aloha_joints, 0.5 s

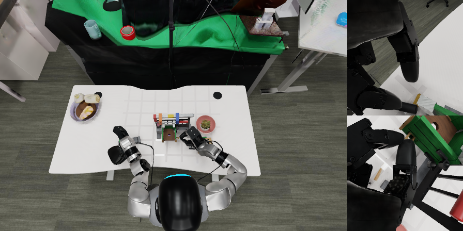R joints -31 -49 48 -11 65 38 -39, 301 -46 124, 4 91 -42, 93 -18 -31, 0, tips -7 85 123, 3 94 122, -44 50 62. L joints -45 5 44 35 14 90 70, 275 295 61, 21 -4 -98, 16 -99 7, 26, tips -15 -70 126, -14 -105 125, -52 -47 58. Camera 1 3 1077, 42 -2 -91, -8 -100 -2
[-0.777, 0.083, 0.773, 0.602, 0.253, 1.564, 1.218, 0.26, -0.015, -0.070, 0.126, -0.014, -0.105, 0.125, -0.052, -0.047, 0.058, -0.536, -0.849, 0.844, -0.201, 1.139, 0.657, -0.686, 0.00, -0.007, 0.085, 0.123, 0.003, 0.094, 0.122, -0.044, 0.050, 0.062]

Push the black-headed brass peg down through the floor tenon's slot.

[-0.746, 0.059, 0.747, 0.617, 0.262, 1.575, 1.218, 0.31, -0.015, -0.071, 0.126, -0.014, -0.105, 0.125, -0.052, -0.047, 0.058, -0.536, -0.849, 0.844, -0.201, 1.139, 0.657, -0.686, 0.00, -0.007, 0.085, 0.123, 0.003, 0.094, 0.122, -0.044, 0.050, 0.062]
